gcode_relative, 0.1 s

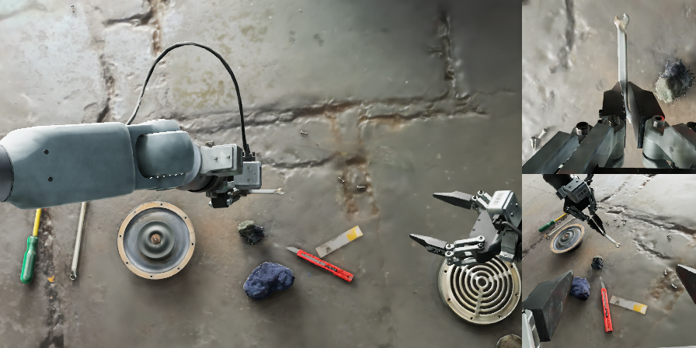R 357 -239 237, 29 84 -46, 83 -46 -33, 86. L 407 43 77, 6 -39 -92, -99 -10 -2, 6. Camera 136 -5 1332, 24 2 -97, 8 -100 0

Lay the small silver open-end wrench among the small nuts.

T1 G91 G1 X0.0 Y0.0 Z0.0 A0.0 B0.0 C0.0 S86.9
T2 G91 G1 X4.0 Y12.7 Z0.2 A-1.2 B-0.1 C1.5 S0.0
